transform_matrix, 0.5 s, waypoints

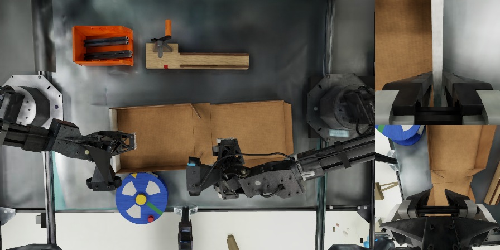R -153 -90 100, 4 19 -98, 100 4 5, 45. L -94 214 28, 0 -1 -100, -6 100 -1, 8. Camera -22 5 864, -3 -1 -100, 0 -100 1
right matrix: -0.045 0.998 0.038 -0.153 0.980 0.037 0.194 -0.090 0.193 0.046 -0.980 0.100; gripper: 0.045
left matrix: -0.998 -0.055 0.004 -0.094 -0.056 0.998 -0.005 0.214 -0.004 -0.005 -1.000 0.028; gripper: 0.008

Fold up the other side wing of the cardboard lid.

right matrix: -0.055 0.991 0.121 -0.177 0.996 0.045 0.082 -0.161 0.076 0.125 -0.989 0.090; gripper: 0.046
left matrix: -0.999 -0.048 0.005 -0.094 -0.048 0.999 -0.006 0.216 -0.005 -0.007 -1.000 0.027; gripper: 0.000
